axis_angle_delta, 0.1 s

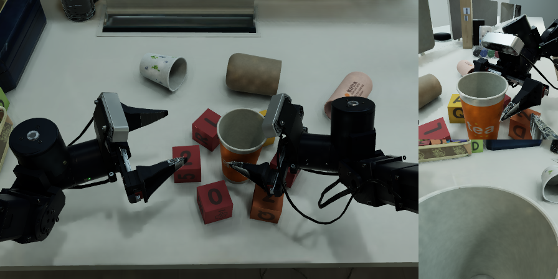R 396 -70 95, 32 90 -31, 94 -34 -1, 87. L 357 54 170, 35 -94 0, -94 -35 1, 87. Camera -5 2 703, 56 -1 -83, 0 -100 2

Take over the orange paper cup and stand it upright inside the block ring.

right position: -0.2 -0.7 0.0; rotation: -0.23 -0.97 0.00 0.2; gripper: 8.8
left position: 0.0 0.0 0.0; gripper: 8.8
